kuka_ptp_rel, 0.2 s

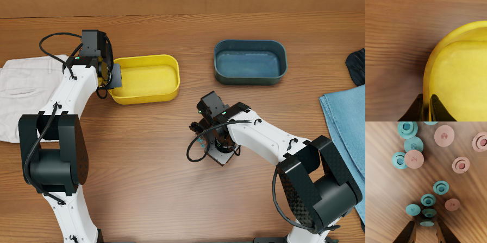R joints 32 109 64 -48 0 -18, 269 -88 14, -2 -2 -100, 75 -66 -1, 18. L joints -1 123 90 -35 -2 -5, 491 242 51, 38 3 -92, 7 -100 0, 4. Camera 31 29 905, 35 -1 -94, -3 -100 0

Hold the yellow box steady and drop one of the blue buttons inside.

R: PTP_REL {A1 0.04, A2 0.03, A3 -0.05, A4 0.06, A5 0.05, A6 0.11}
R: GRIP(10.7)
L: GRIP(0.9)
